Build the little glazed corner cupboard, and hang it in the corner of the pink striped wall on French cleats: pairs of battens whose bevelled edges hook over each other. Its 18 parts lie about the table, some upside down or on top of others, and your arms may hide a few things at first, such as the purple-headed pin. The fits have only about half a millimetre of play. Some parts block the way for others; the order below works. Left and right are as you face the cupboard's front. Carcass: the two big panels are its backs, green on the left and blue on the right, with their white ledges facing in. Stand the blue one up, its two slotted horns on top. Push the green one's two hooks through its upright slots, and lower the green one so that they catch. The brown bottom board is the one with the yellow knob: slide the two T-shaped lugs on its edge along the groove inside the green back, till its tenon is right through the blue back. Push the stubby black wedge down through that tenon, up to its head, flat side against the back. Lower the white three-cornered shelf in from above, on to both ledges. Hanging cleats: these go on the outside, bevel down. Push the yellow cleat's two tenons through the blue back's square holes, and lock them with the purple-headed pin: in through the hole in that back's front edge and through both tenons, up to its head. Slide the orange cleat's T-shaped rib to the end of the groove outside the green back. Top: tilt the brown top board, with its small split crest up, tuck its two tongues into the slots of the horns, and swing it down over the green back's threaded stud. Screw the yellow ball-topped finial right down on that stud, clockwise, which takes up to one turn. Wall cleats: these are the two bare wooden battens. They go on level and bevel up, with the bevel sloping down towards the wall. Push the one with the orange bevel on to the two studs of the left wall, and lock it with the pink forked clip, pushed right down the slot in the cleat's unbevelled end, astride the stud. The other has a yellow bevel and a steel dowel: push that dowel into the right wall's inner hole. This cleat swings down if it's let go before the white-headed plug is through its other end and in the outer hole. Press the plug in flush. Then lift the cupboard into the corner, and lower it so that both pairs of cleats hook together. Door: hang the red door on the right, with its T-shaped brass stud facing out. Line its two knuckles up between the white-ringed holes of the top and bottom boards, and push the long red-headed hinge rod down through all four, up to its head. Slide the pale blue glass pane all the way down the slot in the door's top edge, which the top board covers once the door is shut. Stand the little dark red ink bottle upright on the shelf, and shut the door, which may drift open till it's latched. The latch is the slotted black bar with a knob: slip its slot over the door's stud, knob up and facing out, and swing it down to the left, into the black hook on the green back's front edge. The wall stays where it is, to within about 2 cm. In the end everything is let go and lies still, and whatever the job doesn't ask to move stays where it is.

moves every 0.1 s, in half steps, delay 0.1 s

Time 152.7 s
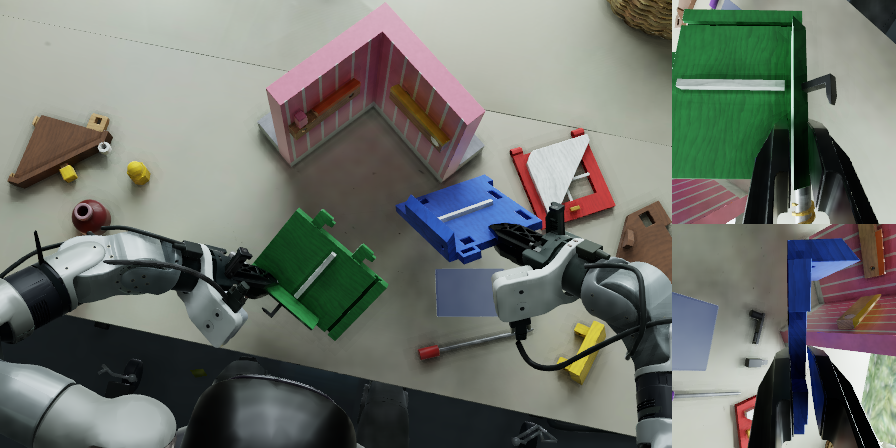C575 R543696299443565549482431570010e568658232 L481717286575566496441563449010e414665265

L497478529543524495490
L497478529542524498490
L497478529542524500490
L497476529542522500490
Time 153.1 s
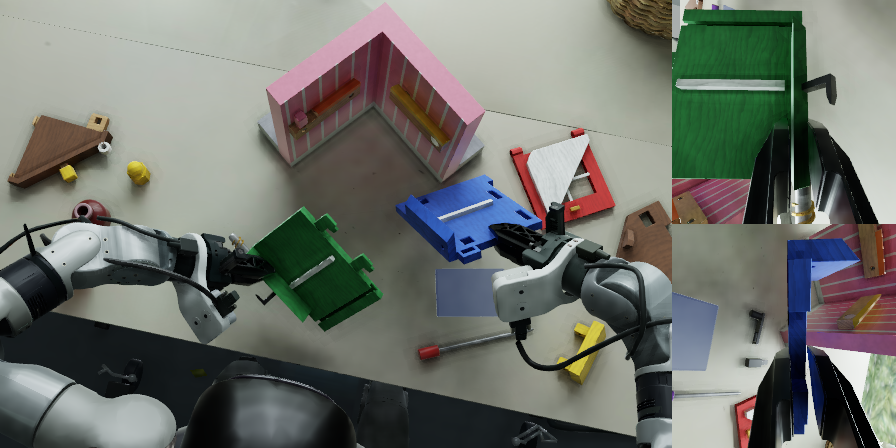C575 R543696299443565549482431570010e568658232 L480715291575566501436573478010e414664265

L495478529542522500490
L496476531543520502490
L495476534542520504490
L497476533542520506490
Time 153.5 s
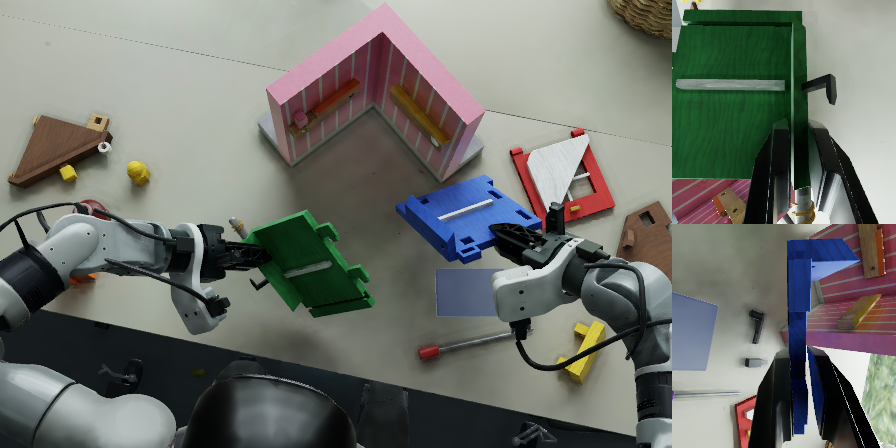C575 R543696299443565549482431570010e568658232 L479713294574567506433574500010e414663265

L496476531543520508490
L496476531543518508490
L497474533544516510490
L497472535544516512490
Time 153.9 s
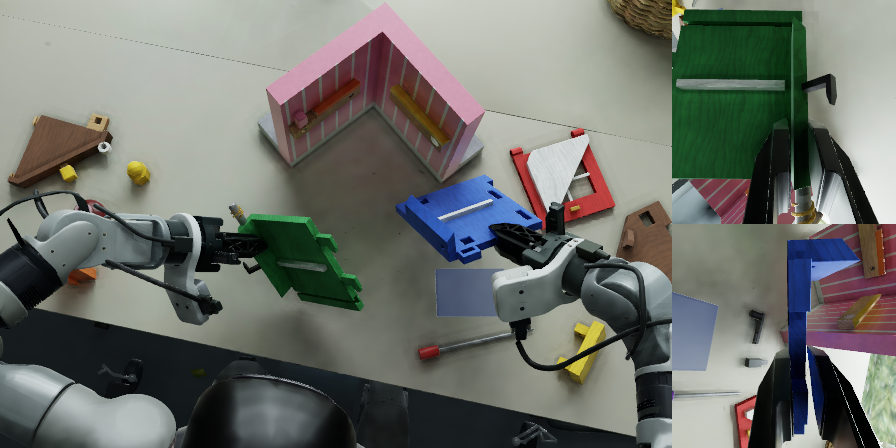C575 R543696299443565549482431570010e568658232 L478711298571570513430567525010e414662265

L496472536543514514490
L496474536543512514490e499500498
L496474536542510517490e499502498
L495470540545510518490
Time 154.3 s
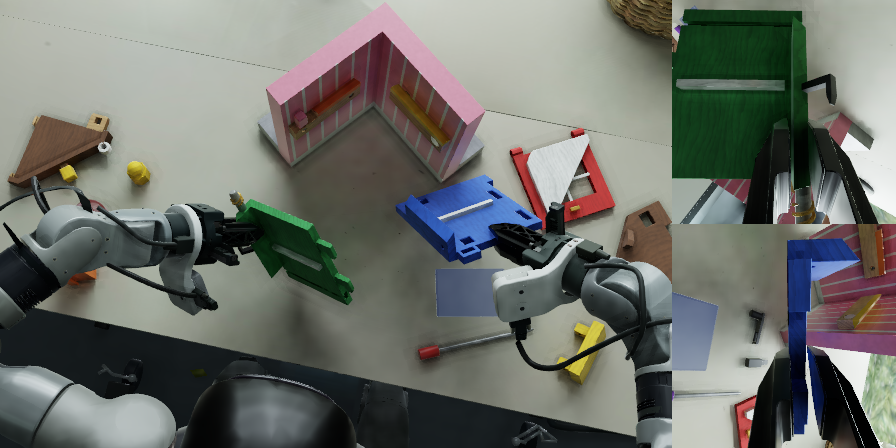C575 R543696299443565549482431570010e568658232 L476709303565572523427551545010e414661265

L497466539545508520490
L496472536543506521490
L496472536540504522490
L495472534536502519490
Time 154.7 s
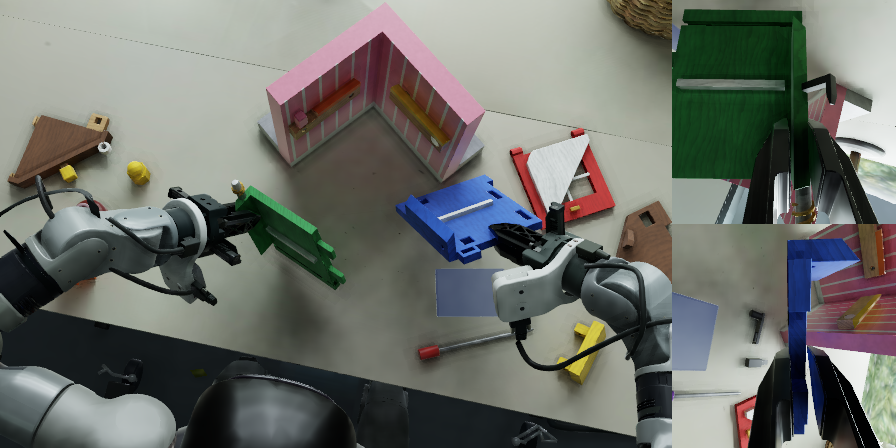C575 R543696299443565549482431570010e568658232 L475706308556574537425527560010e414661265

L495474529529500517490
L496478525526498514490
L499476526524498513490
L498478524524498513490
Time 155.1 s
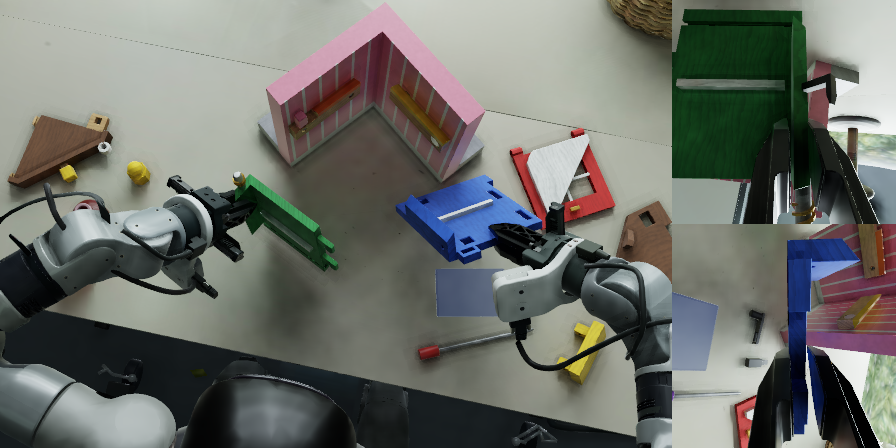C575 R543696299443565549482431570010e568658232 L474704311548574548423511562010e415661266

L498478524523498511490
L498484518515498507490
L500486513510498503490
L501486508506500500490
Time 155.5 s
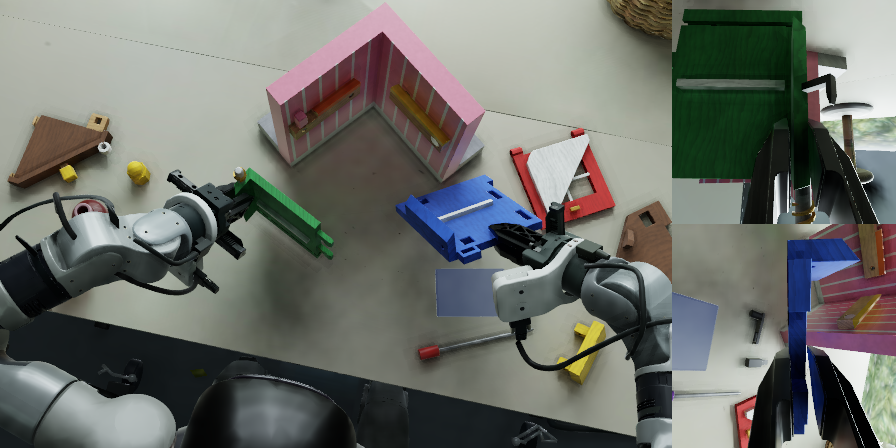C575 R543696299443565549482431570010e568658232 L474703313544572553422501563010e415661267

L501488508
L503488508
L501488508
L502490506
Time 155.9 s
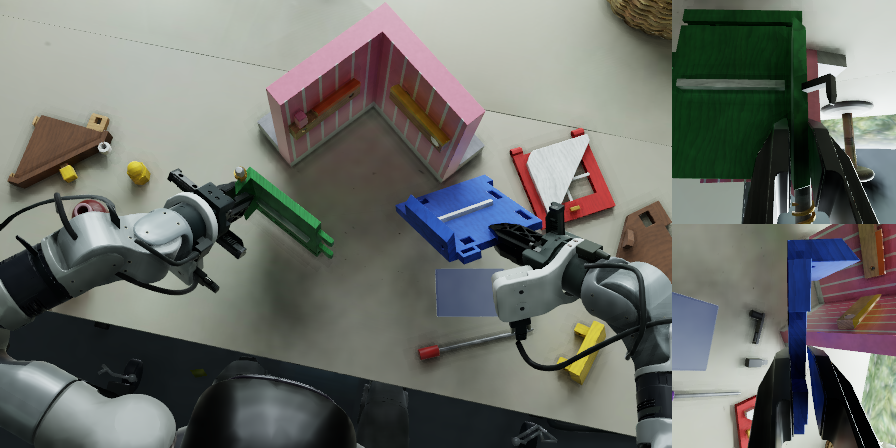C575 R543696299443565549482431570010e568658232 L474703313544572554422501563010e416661267

L501492504
L501494504
L501496502
hold
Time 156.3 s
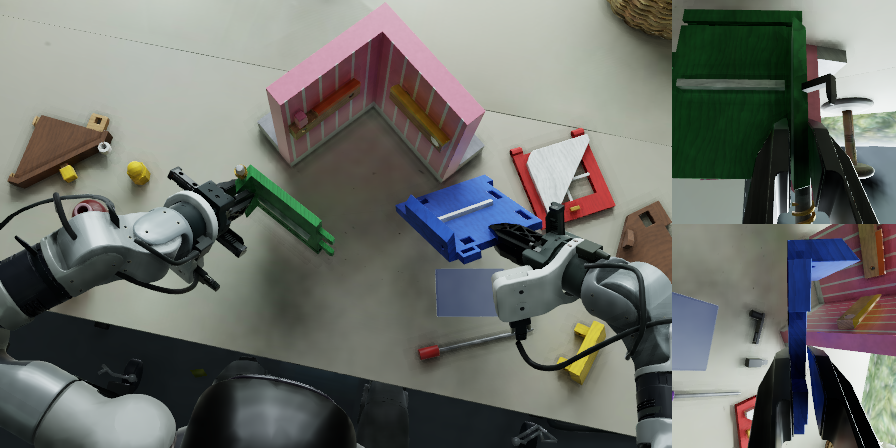C575 R543696299443565549482431570010e568657232 L474702314544571554422500563010e416661267

hold
hold
Re496474508
hold
R504512492
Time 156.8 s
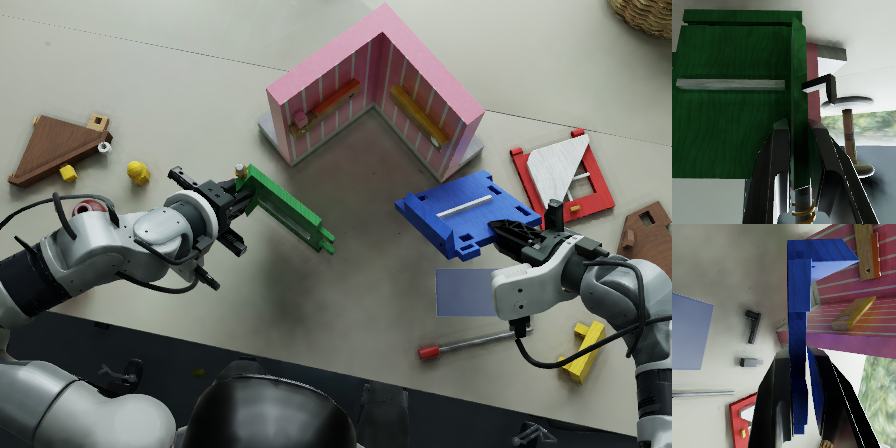C575 R543693301443564551480428567010e568656233 L474702314544571555422500563010e416661267

R506526487490502501491
hold
R500488506
R497492503
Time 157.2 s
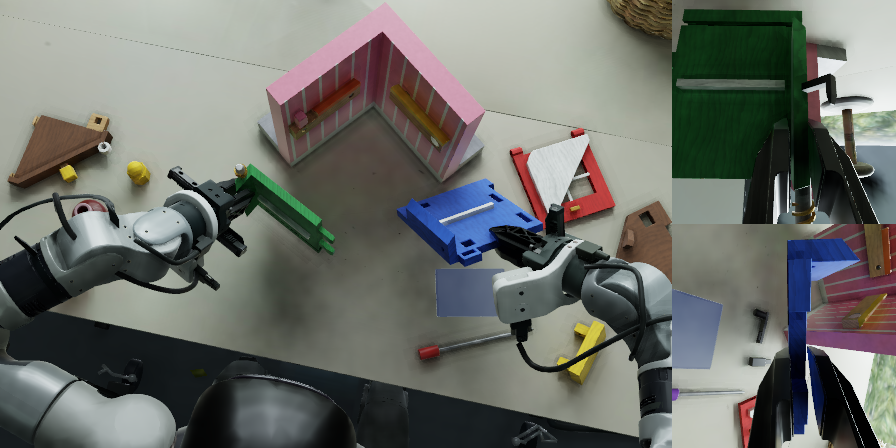C575 R543696299443566548481432571010e568655233 L474702314544571555422500563010e416661267

hold
hold
R485498499490488501491
R471500495482478502491
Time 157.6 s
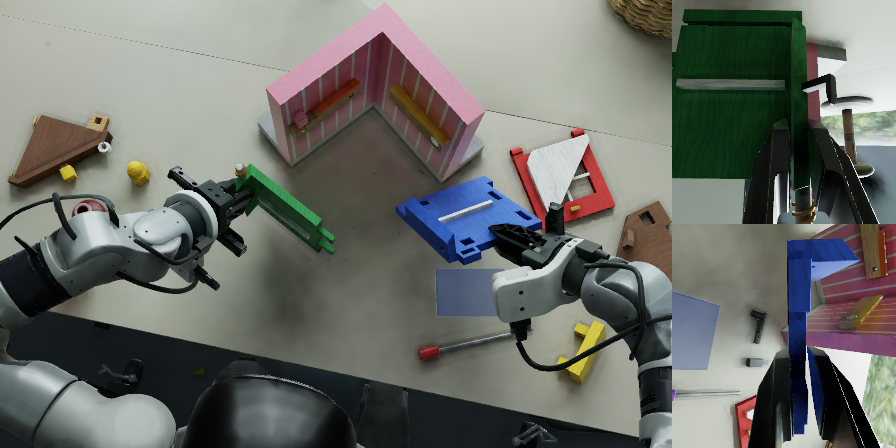C575 R543696299442566548481432571010e568655234 L474702314544571555422500563010e416661267

R464500494476470498491
R467502490474468492491
R468500492474468486491
R469502492474470481491
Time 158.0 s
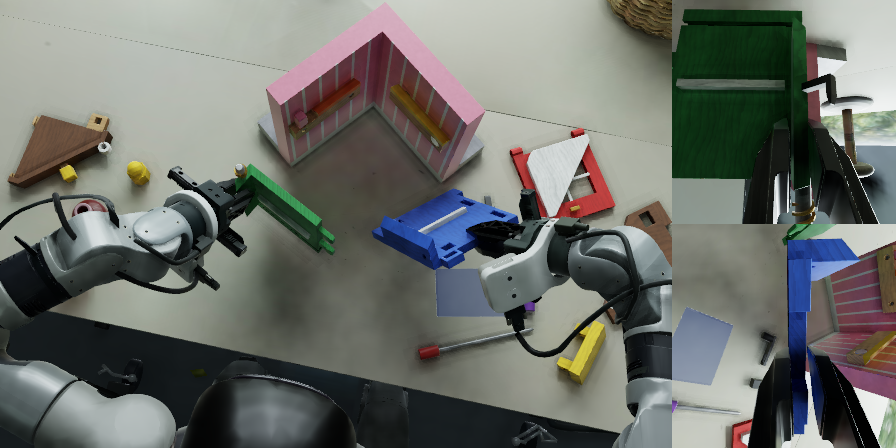C575 R535696298437574524463444575010e566656243 L474702314544571555422500563010e416661267

R471502491475474477491
R469504490474474473491
R467504490477476470491
R465504491478476468491
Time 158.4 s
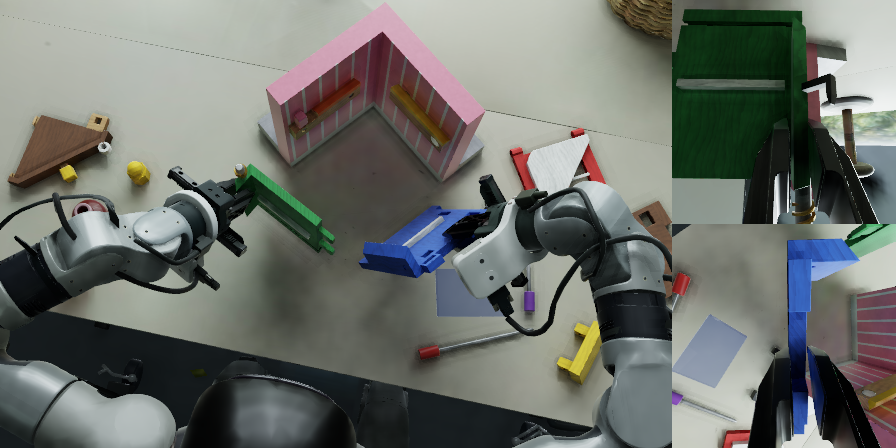C575 R529696297446584503444461573010e562655251 L474702314544571555422500563010e416661267

R462506490478480463491
R461506491480480461491
R456506490483484459491
R456506490487486462491e450458539
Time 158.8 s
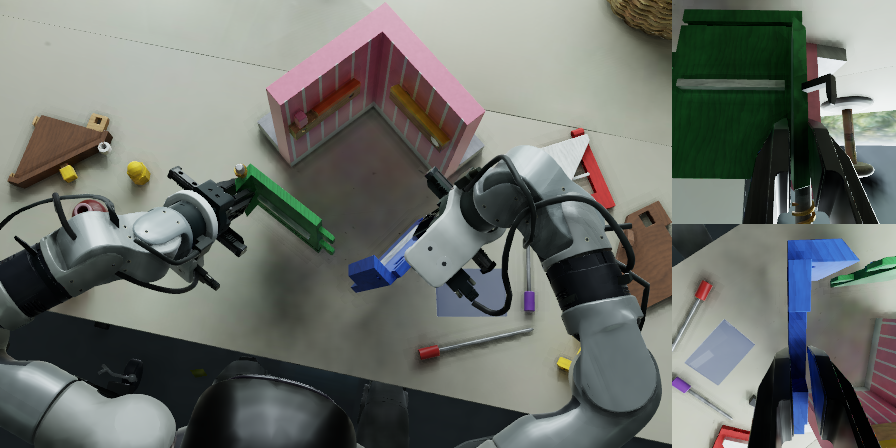C575 R521696295464592487428482567010e556651258 L474702314544571555422500563010e416661267

R465506491489492468491e455458529
R475514490490498478491
R481522490491500486491
R483518493497500491491
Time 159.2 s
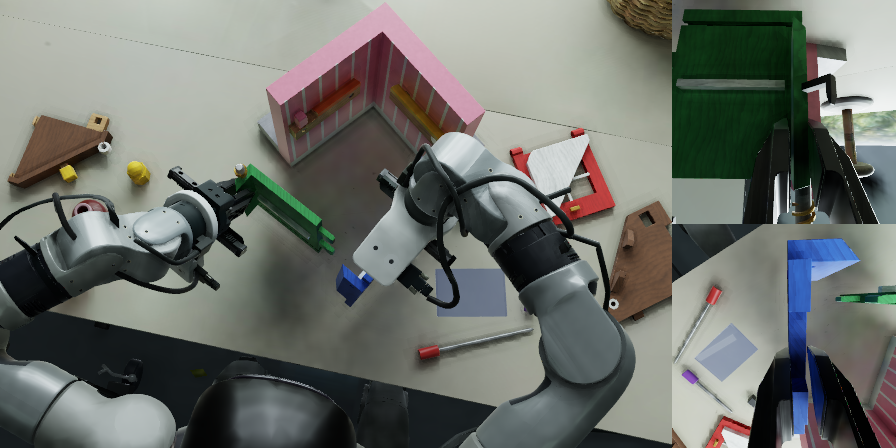C575 R515697293478596481424495565010e550647263 L474702314544571555422500563010e416661267

R484514497499498492491
R489510498501498491491e483482506
R489510500501498491491e481480507
R490510497499500492491
